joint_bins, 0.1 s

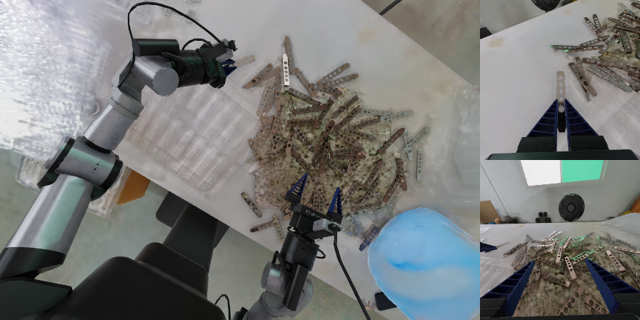R joints 11 -18 5 -134 -10 40 -80, 435 -222 181, 95 13 -29, 13 -99 -4, 103. L joints -44 29 -11 -52 64 48 136, 594 183 42, 58 -46 -67, -61 -79 1, 15. Camera 449 70 756, -15 -10 -98, 54 -84 0

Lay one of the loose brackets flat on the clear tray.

128 128 128 128 128 128 128 255 145 127 125 96 96 127 85 0
